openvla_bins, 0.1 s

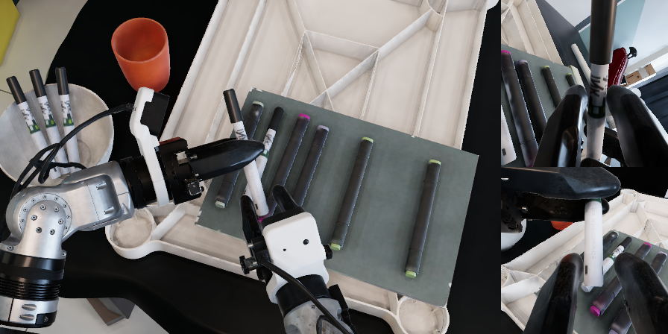R 14 36 650, -31 -75 58, 95 -29 13, 22. L -2 -19 640, 93 -29 22, 26 11 -96, 13. Camera 733, 0 -43 -90

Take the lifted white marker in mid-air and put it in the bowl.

128 131 128 126 130 130 103 123 123 128 127 127 128 0
